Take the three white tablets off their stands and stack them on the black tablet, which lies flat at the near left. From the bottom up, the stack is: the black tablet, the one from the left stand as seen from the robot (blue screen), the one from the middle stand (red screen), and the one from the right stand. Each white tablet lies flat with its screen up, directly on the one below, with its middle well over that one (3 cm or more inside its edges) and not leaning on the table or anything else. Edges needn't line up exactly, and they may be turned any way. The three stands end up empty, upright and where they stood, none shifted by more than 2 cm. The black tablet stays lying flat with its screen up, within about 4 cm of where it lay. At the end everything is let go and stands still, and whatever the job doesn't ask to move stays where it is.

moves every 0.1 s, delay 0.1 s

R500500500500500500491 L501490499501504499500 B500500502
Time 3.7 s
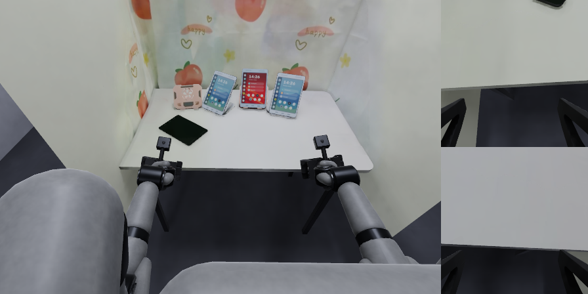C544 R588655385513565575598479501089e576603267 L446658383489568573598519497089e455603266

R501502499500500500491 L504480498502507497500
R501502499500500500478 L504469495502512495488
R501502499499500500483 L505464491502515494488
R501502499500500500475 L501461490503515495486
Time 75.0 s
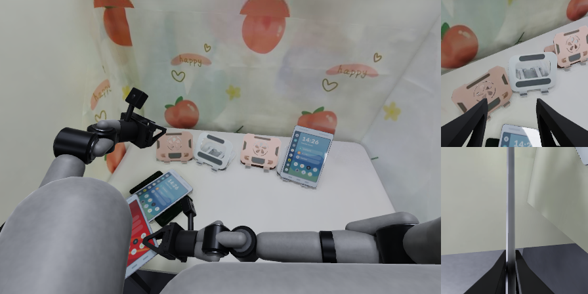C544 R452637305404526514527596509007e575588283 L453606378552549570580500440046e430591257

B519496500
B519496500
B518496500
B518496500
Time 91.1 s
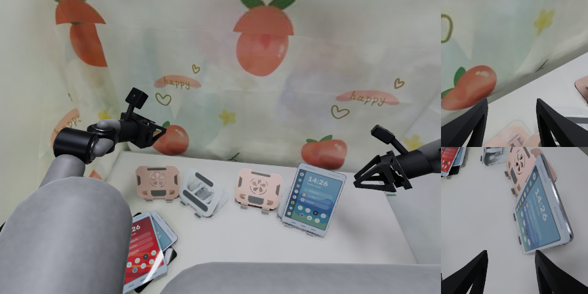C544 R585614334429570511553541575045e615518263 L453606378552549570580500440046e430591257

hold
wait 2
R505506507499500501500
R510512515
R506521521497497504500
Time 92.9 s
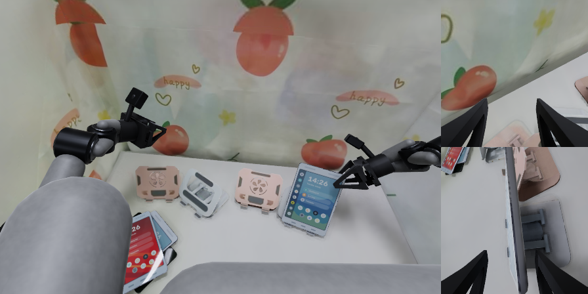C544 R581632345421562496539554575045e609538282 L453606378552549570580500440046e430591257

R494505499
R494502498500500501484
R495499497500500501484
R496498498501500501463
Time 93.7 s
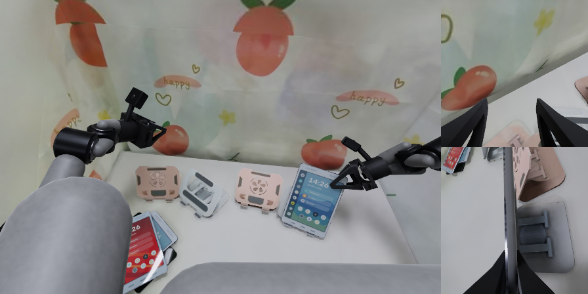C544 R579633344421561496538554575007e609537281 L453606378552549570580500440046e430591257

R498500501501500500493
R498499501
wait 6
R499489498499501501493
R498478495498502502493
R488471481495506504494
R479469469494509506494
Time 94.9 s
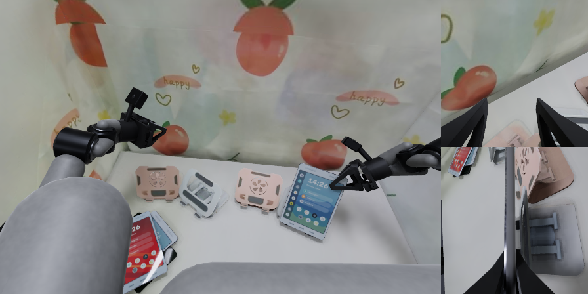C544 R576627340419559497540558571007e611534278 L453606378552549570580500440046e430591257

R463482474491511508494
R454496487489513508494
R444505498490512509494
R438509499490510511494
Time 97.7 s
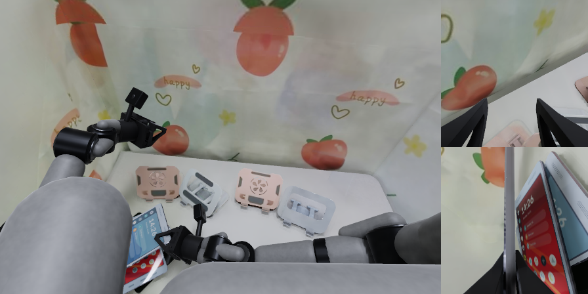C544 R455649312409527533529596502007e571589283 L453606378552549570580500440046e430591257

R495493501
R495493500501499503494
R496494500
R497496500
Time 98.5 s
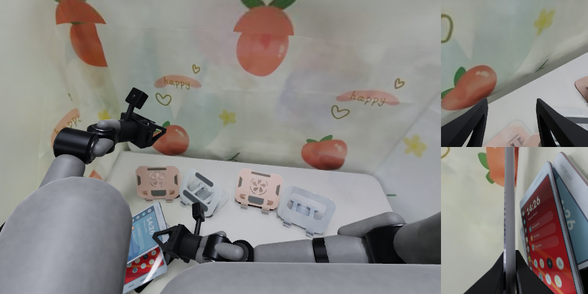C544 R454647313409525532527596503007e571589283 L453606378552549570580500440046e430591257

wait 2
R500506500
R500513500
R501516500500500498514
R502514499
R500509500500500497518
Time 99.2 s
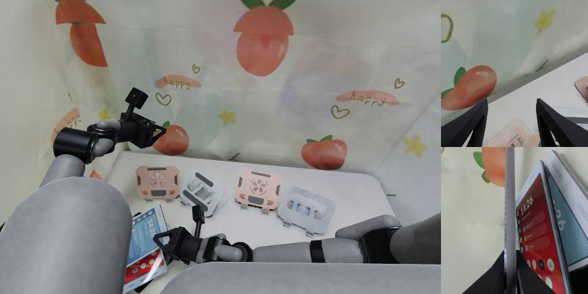C544 R454650313408524532527596504019e569590282 L453606378552549570580500440046e430591257

R502511500499500495508
R503515500497500491522
R504517499496500488519
R518514495495501484511
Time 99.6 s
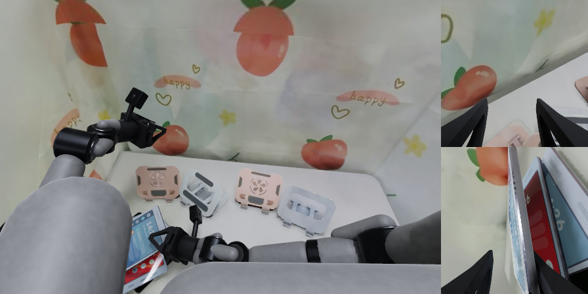C544 R452653312411532531534594502044e569589283 L453606378552549570580500440046e430591257

R532511492494501481500
R541508491496501486500
R546511493498501491500
R540512494498501493500
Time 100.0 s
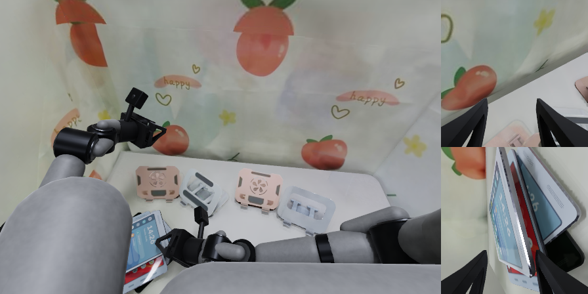C544 R463653308416547528548588498045e575585284 L453606378552549570580500440046e430591257

R537498494500501496500e526480503
R537484494502501500500e531474504
R529467497504500503500
R524459503506501503500
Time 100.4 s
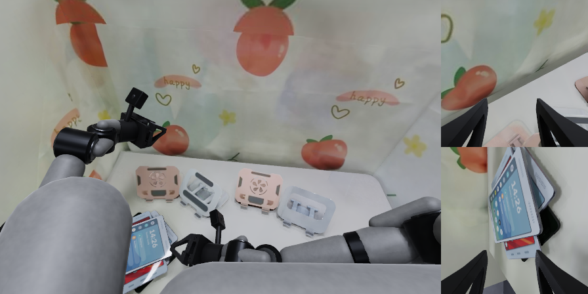C544 R474645304415544528546589500045e585578285 L453606378552549570580500440046e430591257

R514475504504500501500
R510498503
R509510503500502496500
R508510501499502497500
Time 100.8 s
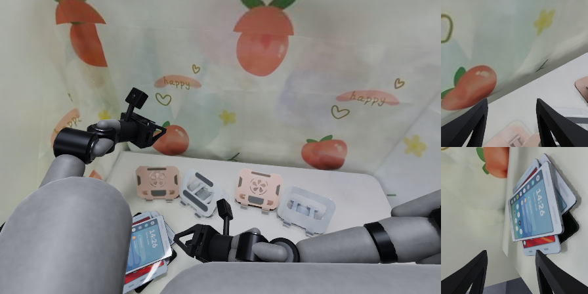C544 R475635305413539530542590505045e590573286 L453606378552549570580500440046e430591257

R507509501
R507509500499501497500
R506507500
R504505500
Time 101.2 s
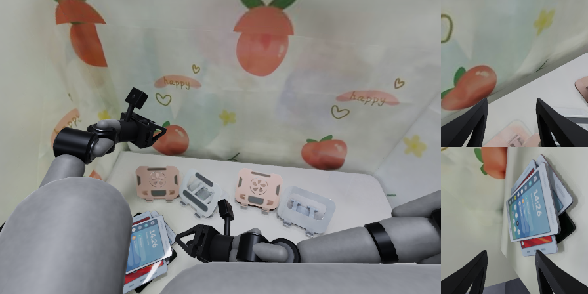C544 R476636304414541530544590504045e591572286 L453606378552549570580500440046e430591257

R503503501
R502502501
R501502501
hold
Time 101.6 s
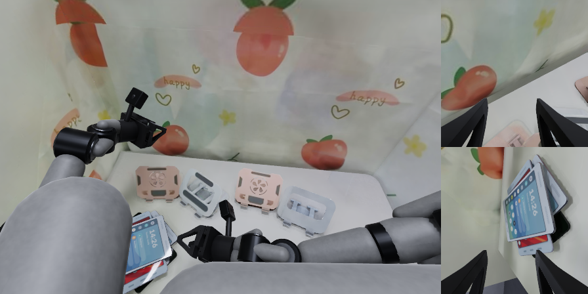C544 R476637305414541530544589504045e591572285 L453606378552549570580500440046e430591257

hold
hold
hold
hold
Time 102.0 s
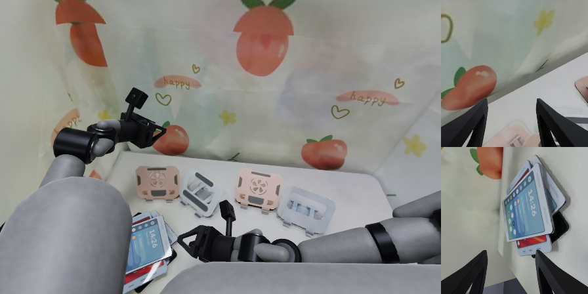C544 R476637305414542530545589504045e591572285 L453606378552549570580500440046e430591257

hold
hold
hold
hold
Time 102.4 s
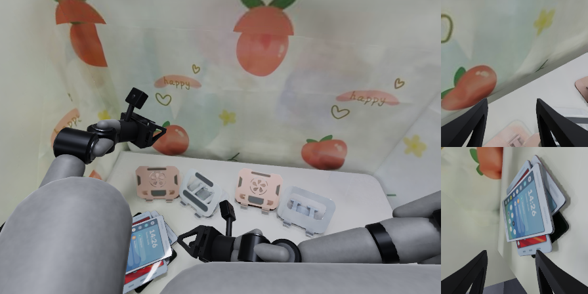C544 R476637305414542530545589504045e591572285 L453606378552549570580500440046e430591257

hold
hold
hold
hold
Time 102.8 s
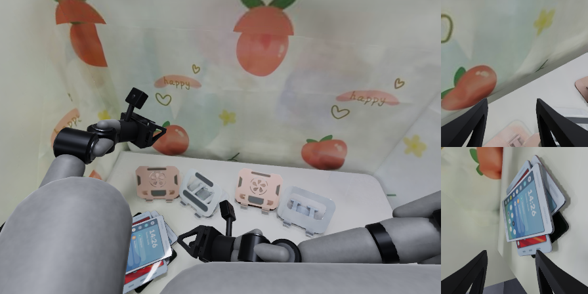C544 R476637305414542530545589504045e591572285 L453606378552549570580500440046e430591257

done
